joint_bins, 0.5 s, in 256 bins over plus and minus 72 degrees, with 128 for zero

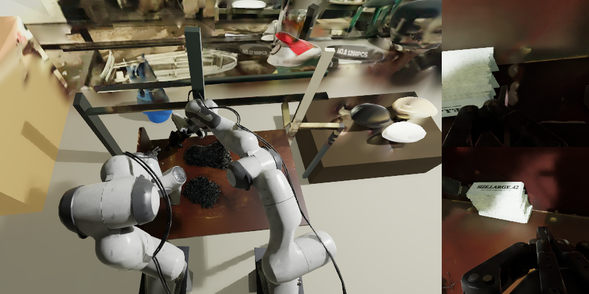R joints 22 66 12 -56 50 103 76, 548 295 98, -50 70 -50, 86 45 -24, 2. L joints -18 -3 25 -166 74 141 -153, 286 373 60, -2 58 -81, -100 0 3, 87. Camera -111 11 1247, 51 0 -86, 1 -100 1

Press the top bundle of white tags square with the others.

128 128 128 128 128 128 128 5 128 128 128 128 127 128 129 255
